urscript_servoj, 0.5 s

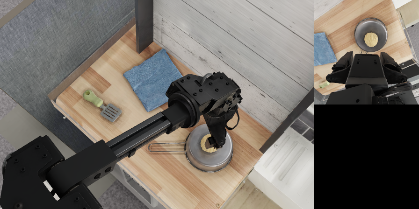R joints -8 9 12 3 67 20, 318 -45 114, -2 1 -100, -49 -87 0, 55. Camera 96 -132 761, 28 25 -93, 67 -74 0
servoj([-0.1423, 0.1518, 0.2033, 0.0455, 1.1653, 0.3412])
rq_move(5)

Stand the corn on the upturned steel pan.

servoj([-0.1107, 0.1337, 0.1832, 0.0277, 1.2154, 0.3662])
rq_move(0)
